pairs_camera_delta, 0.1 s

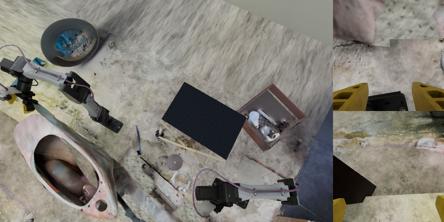R -692 -21 1031, -40 87 27, -86 -46 23, 94. L 199 434 1034, -13 60 79, -73 -60 33, 45. Camera 1259, 0 -35 -93

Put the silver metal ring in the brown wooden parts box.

L: position x=-55 y=-28 z=+56 rotation rx=+10.4 ry=+4.4 rz=+3.3 grip=-1
